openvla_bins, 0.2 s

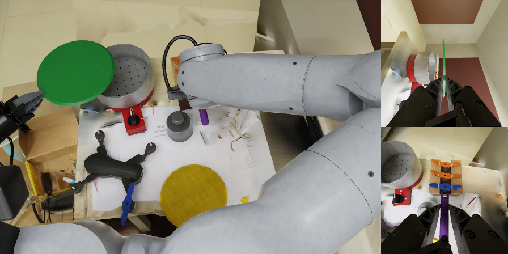R 20 -80 860, -1 2 100, 98 -20 1, 17. L -354 -77 867, 75 -62 25, -6 -43 -90, 5. Camera 876, -7 -43 -90

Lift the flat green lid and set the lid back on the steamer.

131 120 112 128 128 129 5 156 125 144 128 123 118 0
